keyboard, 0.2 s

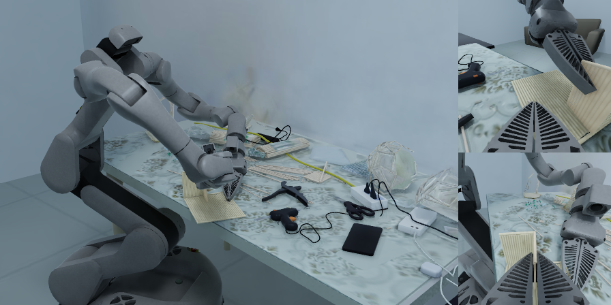R -84 717 1679, -19 49 85, 96 -8 26, 5. L -1 773 1675, -10 49 -86, -99 1 11, 0. Camera 792, 0 34 94, 100 0 0

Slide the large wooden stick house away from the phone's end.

R> a1 r7 x5 L> f2
